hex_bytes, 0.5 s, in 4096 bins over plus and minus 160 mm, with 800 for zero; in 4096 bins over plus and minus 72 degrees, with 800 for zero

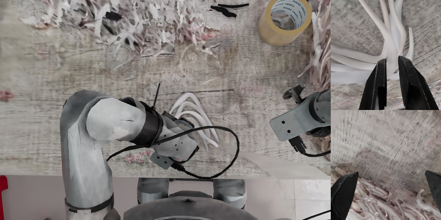R 239 597 64, -3 100 2, -47 -3 88, 78. L -24 652 43, -4 97 25, -82 -18 54, 11. Camera 704, -9 99 13, 100 9 0

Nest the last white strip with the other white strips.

7C27DA7EF8137EA7E50658277BA7F58417BF956FFF
